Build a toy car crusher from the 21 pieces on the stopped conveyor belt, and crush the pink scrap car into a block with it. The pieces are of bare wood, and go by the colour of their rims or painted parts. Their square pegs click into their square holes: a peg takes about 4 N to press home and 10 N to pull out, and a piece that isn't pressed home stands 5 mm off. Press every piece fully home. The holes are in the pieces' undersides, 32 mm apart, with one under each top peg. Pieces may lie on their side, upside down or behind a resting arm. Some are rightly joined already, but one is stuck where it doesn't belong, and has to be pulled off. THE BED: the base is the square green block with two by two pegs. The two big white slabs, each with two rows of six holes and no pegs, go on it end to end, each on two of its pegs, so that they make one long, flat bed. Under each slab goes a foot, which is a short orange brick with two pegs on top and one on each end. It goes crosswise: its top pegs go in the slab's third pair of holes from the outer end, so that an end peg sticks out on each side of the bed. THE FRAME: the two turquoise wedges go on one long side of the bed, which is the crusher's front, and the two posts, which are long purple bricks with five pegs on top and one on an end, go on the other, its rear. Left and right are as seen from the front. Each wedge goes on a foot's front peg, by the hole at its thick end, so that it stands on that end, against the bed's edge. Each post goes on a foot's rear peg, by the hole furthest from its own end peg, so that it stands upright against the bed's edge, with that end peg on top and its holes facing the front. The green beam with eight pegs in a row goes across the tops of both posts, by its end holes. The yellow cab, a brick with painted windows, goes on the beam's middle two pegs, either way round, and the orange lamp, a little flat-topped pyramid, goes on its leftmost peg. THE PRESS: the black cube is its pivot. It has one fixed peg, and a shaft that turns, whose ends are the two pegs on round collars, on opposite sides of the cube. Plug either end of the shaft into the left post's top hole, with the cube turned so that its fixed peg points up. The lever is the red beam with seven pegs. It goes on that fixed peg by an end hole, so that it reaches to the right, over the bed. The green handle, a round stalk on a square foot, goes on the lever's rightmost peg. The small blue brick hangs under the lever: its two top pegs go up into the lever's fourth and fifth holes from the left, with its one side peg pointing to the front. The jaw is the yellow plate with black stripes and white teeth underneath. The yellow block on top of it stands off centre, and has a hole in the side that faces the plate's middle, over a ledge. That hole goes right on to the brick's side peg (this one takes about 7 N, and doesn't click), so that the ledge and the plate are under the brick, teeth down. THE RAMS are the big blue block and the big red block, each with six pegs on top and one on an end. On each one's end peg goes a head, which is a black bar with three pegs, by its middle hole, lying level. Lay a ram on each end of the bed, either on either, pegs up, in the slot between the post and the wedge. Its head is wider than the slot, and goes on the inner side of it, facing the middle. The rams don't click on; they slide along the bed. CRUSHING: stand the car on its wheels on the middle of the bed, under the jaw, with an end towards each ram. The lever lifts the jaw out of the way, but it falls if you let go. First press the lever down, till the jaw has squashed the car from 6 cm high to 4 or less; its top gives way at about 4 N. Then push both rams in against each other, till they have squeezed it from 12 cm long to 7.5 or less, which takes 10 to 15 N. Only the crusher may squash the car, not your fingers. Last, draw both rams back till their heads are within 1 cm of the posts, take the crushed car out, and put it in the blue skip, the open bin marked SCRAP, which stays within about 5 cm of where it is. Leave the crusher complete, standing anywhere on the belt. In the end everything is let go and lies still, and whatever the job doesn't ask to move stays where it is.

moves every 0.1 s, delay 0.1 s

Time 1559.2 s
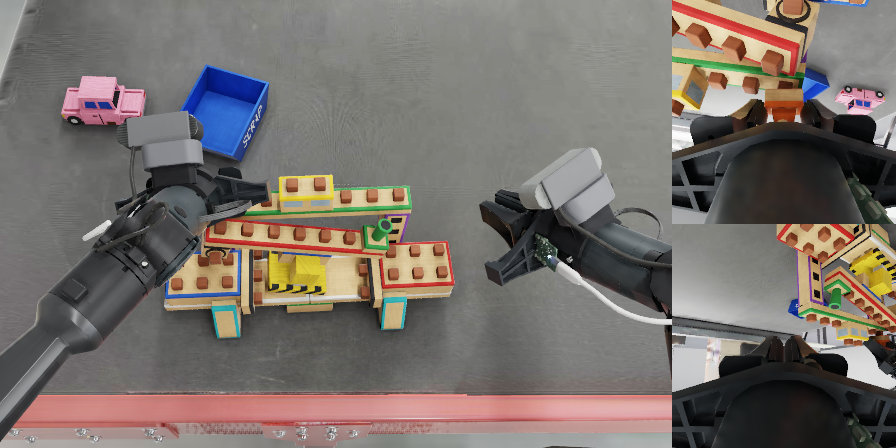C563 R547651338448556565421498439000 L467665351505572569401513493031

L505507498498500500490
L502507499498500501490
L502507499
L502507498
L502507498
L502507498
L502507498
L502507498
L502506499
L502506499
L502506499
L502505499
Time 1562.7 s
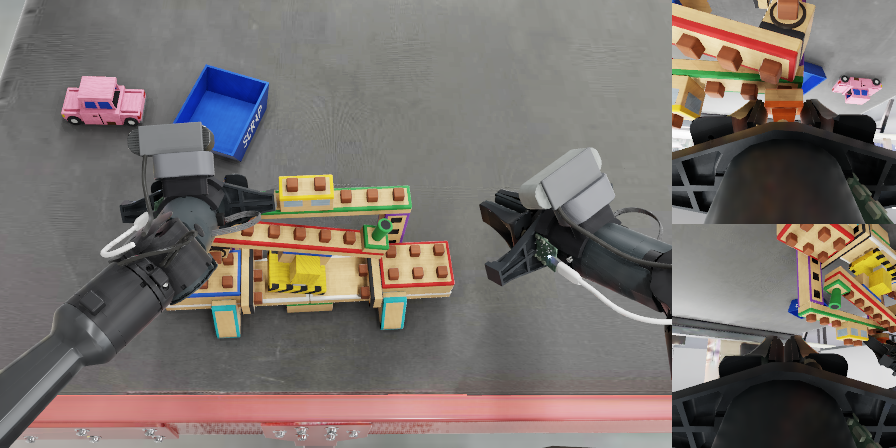C563 R547651338448556565421498439000 L467665351499567574400505494031

L495505499502499506490
L494505499502497506490
L495505499501498506490
L495504499500499505490
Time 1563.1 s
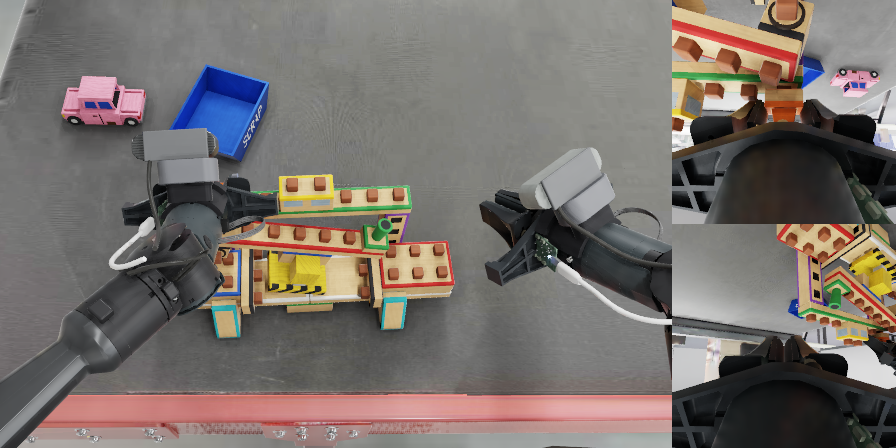C563 R547651338448556565421498439000 L467665351496564577400502493031

L495502500500500504490
L495500501501500504490
L495500501500500504490
L495500500500499504490
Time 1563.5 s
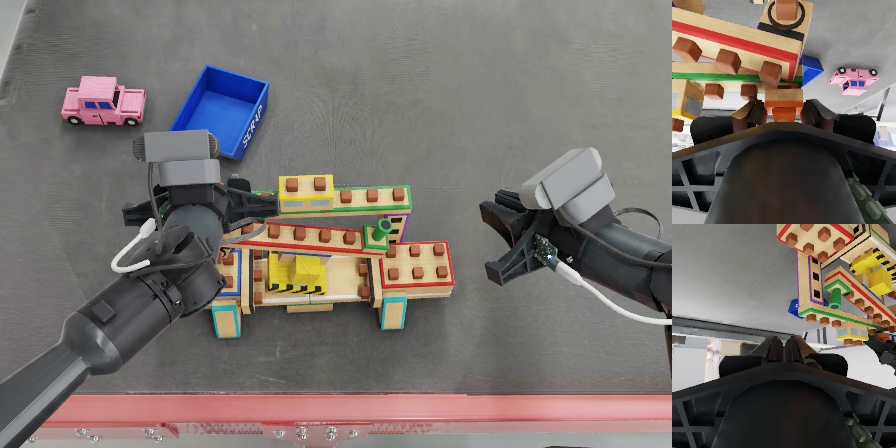C563 R547651338448556565421498439000 L467665350496564577400501493031

L495500500500499503490
L495500500500499503490
L495500500500499503490
L495500501500499503490
L495500501500499503490
L495500501500499503490
L495501500500499503490
L495500500500499503490
L496500501
L496501501
L496501501
L495501501500499502517
L495501501500499502517
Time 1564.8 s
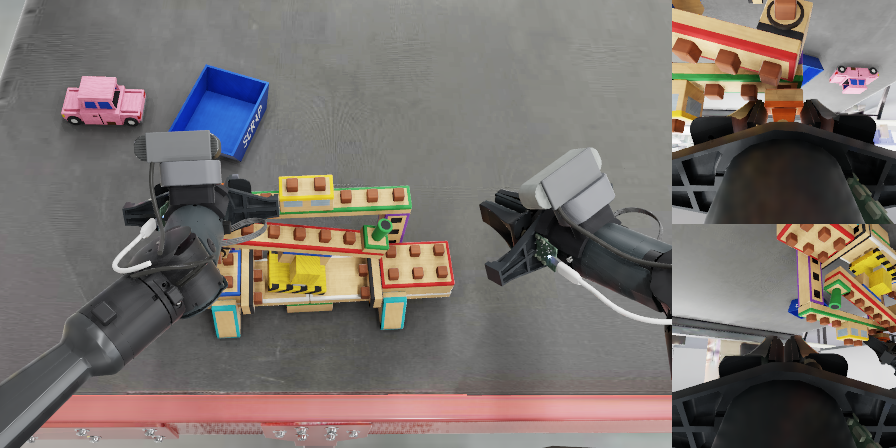C563 R547651338448556565421498439000 L467665350495563577400501494032

L496501501500499502514
L496501501
L496501501
L495501501
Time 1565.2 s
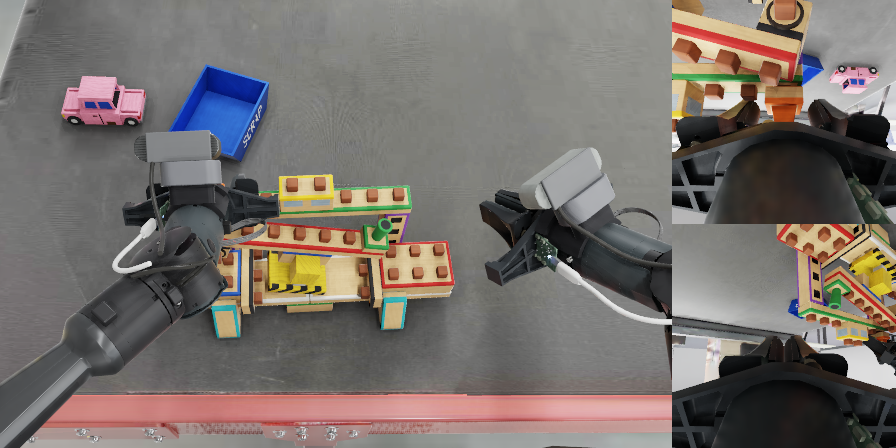C563 R547651338448556565421498439000 L467665350495563577400500494046

L496501501
L496501501
L496501501
L496501501
L496501501
L496501501
L496501501
L496501501
L497501500
L497501500
L497501500
L498501500
L498501500
L498501500
L498501500
L498501500
L498501500
L498501500
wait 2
L499499501
L499497501
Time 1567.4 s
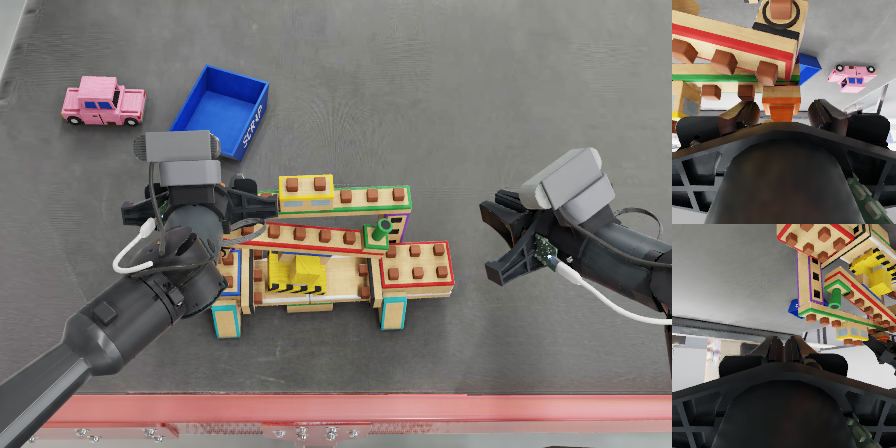C563 R547651338448556565421498439000 L466665351494563577400499493047

L500492500
L501488500
L503480498498501499500
L506473496496502497500
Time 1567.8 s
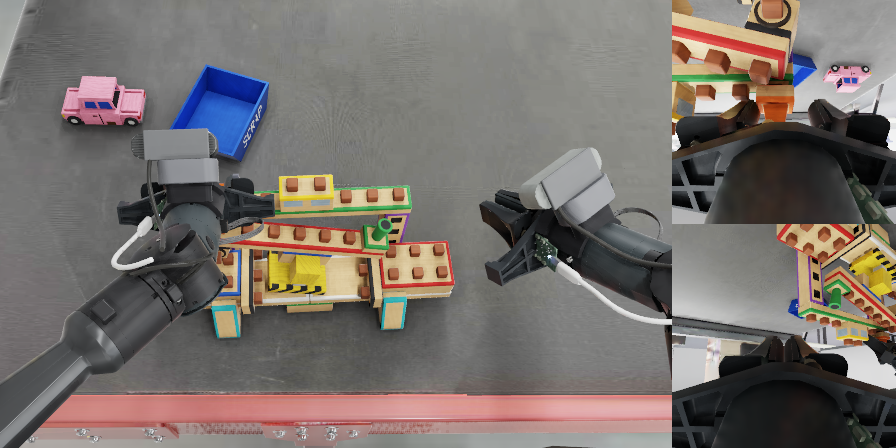C563 R547651338448556565421498439000 L465664350492564576400497492047

L507469494495502496460
L507469494495502496460
L504478496497502497468
L498485499499501498486
